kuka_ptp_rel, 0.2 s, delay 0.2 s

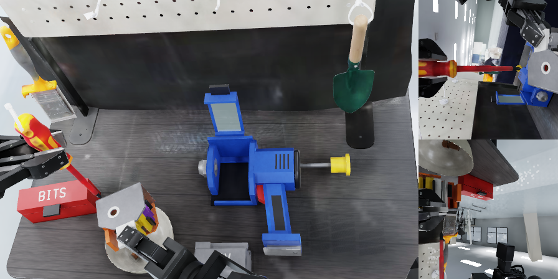R joints -52 -28 116 -91 27 20 -29, 385 89 159, 48 86 -18, 10 15 98, 7. L joints -56 70 -93 -103 -109 18 29, 448 154 326, 39 -90 -18, 90 42 -16, 24. Camera 154 -200 856, 49 23 -84, 12 -97 -19

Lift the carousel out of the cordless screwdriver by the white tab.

R: PTP_REL {A1 -0.04, A2 -0.18, A3 -0.05, A4 -0.17, A5 0.07, A6 0.03, A7 0.11}
R: GRIP(0.0)
L: PTP_REL {A1 0.67, A2 -0.77, A3 -0.29, A4 0.93, A5 -0.42, A6 0.83, A7 -0.14}
L: GRIP(0.0)
